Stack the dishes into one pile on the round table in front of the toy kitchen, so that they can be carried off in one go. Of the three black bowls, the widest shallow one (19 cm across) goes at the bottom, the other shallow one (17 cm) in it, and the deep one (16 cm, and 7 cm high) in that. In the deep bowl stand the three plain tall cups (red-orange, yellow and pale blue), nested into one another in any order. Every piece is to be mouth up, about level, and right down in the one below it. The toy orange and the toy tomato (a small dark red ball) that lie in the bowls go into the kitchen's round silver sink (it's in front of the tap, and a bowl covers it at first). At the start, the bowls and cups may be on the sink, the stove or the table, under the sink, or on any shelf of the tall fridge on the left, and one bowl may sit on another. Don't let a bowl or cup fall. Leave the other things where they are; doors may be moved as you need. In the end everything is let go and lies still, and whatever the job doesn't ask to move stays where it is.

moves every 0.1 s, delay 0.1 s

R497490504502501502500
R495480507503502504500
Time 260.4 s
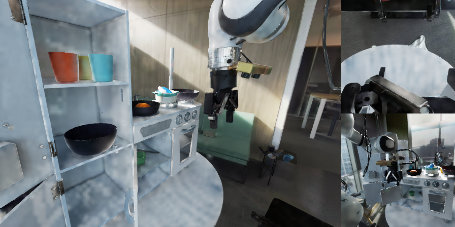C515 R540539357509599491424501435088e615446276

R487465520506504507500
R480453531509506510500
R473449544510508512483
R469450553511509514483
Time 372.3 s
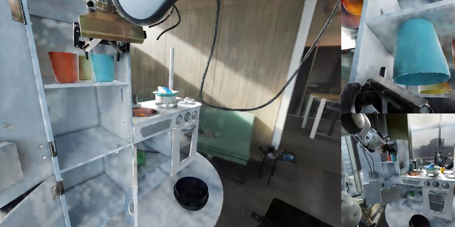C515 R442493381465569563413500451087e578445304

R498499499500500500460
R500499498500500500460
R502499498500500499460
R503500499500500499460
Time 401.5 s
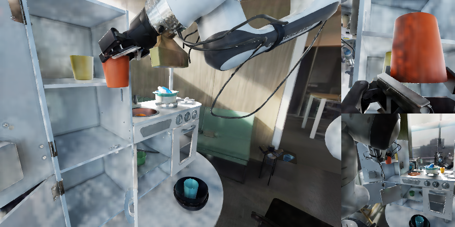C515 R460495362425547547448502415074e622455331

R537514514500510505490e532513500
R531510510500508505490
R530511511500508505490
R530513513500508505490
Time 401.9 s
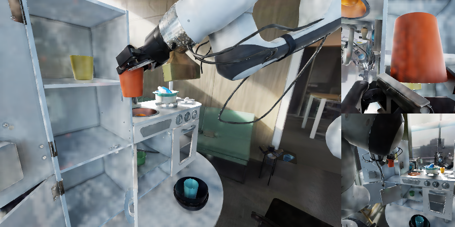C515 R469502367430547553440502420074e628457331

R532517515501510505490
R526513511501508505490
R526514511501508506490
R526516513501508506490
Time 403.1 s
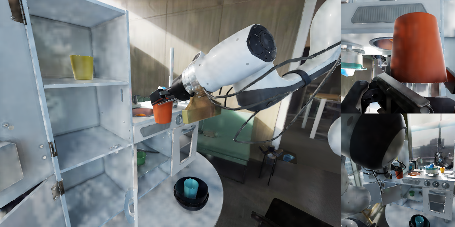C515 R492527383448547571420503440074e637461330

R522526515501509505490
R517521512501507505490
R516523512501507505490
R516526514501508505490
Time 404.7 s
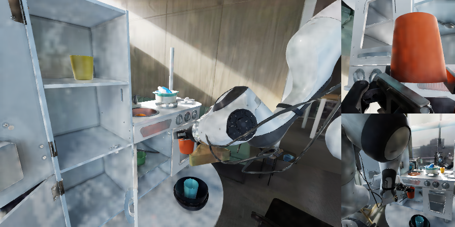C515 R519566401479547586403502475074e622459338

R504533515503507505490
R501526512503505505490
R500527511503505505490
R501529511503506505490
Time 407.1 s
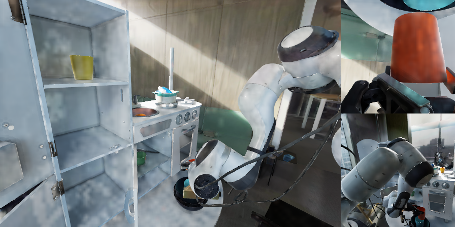C515 R534611416508543590400504507074e601488368

R486510490499497506490
R486508490499497506490
R486508490499497505490
R487508489499497505490
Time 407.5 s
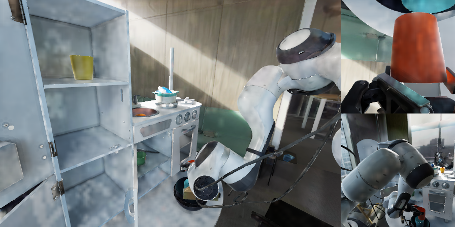C515 R533611416507543590400503507074e601489368

R489508490499498504490
R493506493499498503490
R497503496
hold
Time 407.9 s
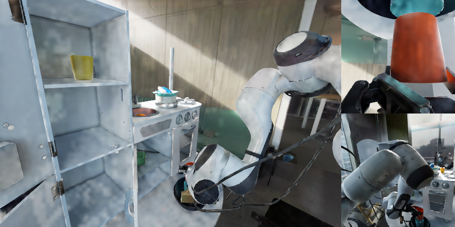C515 R530614413504543590400499504074e600491369

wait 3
R501501500
R501504500
R500507500
R500510500
R498512500
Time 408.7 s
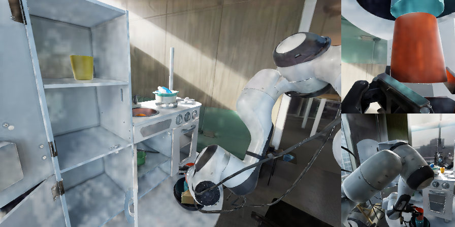C515 R531615413503543590400499504074e600491369

R497512500
R496513501
R496513502
R497513502
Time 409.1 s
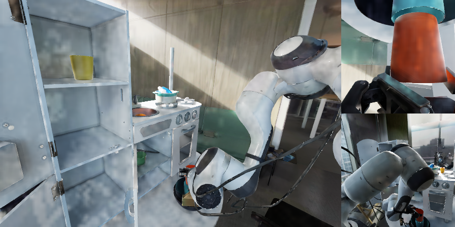C515 R531618413503544590400499504074e599493370

R497513502
R497513502
R497512501
R497511501
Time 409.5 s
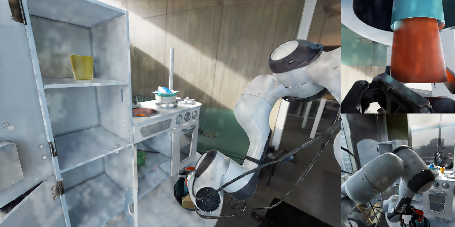C515 R531621413503544590400499503074e598495371

R498511501
R498511502e490508503
R498511502e490508503
R497511502
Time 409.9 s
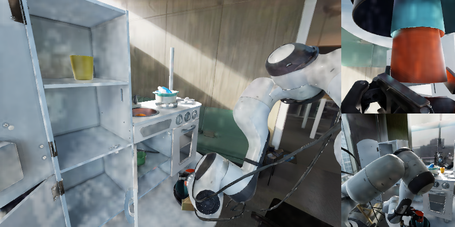C515 R531623413503544590400499504074e597497372

R497511501
R497512501
R498511501
R498511501
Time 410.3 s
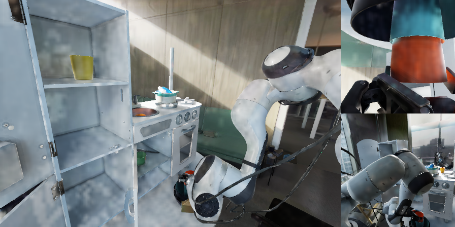C515 R531626413502544590400499503074e596499372

R498512501
R498512501
R499514500
R499517500
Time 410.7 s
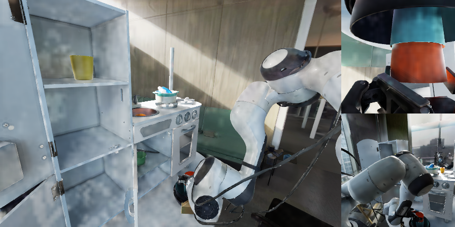C515 R531627414502543590400499503074e595500373

R499518500
R500500500500500500490
R500500500
hold
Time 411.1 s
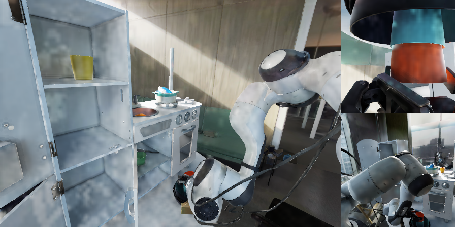C515 R530627414502542591400499503074e594501373

hold
R500500500500500500514
R500500500500500500513
R500500500500500500513
R500500500500500500507
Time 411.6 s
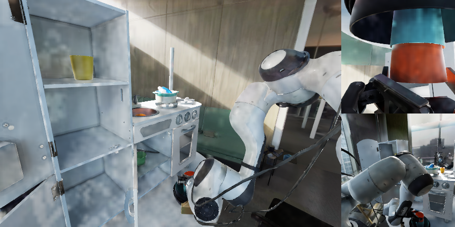C515 R530627414502542591400499503088e594501373

R501500500
hold
R500493492
R500485485
R500470471499501497500
R501456461498503494500
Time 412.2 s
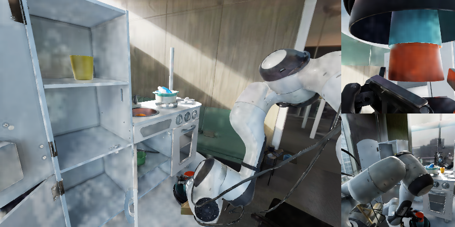C515 R529626411501543590400498502088e595499372

R501441453496505489500
R500431449494506485500
R497425451493505483500
R495423454492505483500
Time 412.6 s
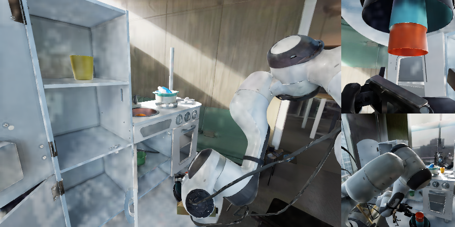C515 R526610397511549586401506509088e595490369

R491422461492504486500
R488423466491503488500e503447466
R483424472491502491500e507451466
R480425476492501493500
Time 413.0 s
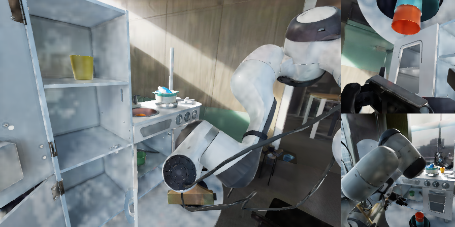C515 R520588384520556580402516513088e596478362

R473427481492499496500
R468428484492498498500
R463429488492496500500e511475477
R461430490492495502500e510478480
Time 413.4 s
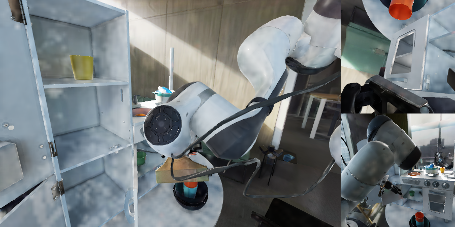C515 R511567377518562577402516510088e599470356

R458430492494493503500
R456430493495492504500
R453431494497489505500
R451432494499488506500
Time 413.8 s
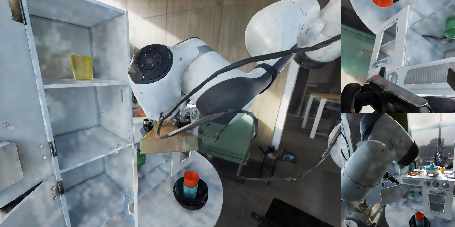C515 R497547374506565576400509501088e602467353

R450433496500486507500
R449434498502484507500
R447433501505482507500e503492491
R446433502507481507500e502493492
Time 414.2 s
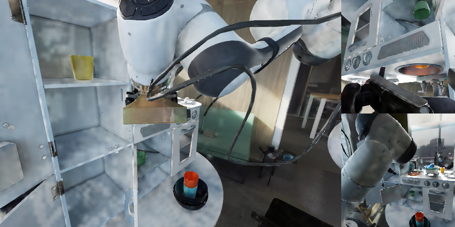C515 R481528371488563577401500485088e602465351

R445433504510480507500
R444432505512479507500
R443433506514479506500
R442434506516479505500
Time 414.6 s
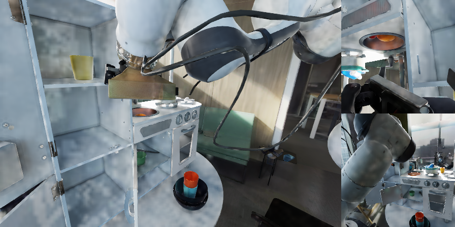C515 R464511371465552578407493463088e602465351

R441437508517480505500
R439440509518481504500
R438446515517483503500
R437450520516486503500
